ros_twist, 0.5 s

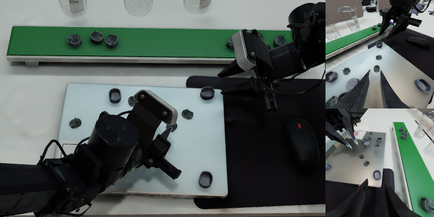R 417 -169 71, -4 83 -56, 100 6 1, 40. L 321 -43 70, 66 -58 -48, -66 -75 1, 24. Camera -2 -4 724, 48 -5 -87, -2 -100 5

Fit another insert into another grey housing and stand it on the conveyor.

right_twist: {linear: {x: 0.000, y: 0.014, z: -0.019}, angular: {x: 0.00, y: 0.00, z: 0.00}}
right_gripper: {position: 0.039}
left_twist: {linear: {x: 0.014, y: -0.012, z: -0.018}, angular: {x: 0.00, y: 0.00, z: 0.00}}
left_gripper: {position: 0.023}
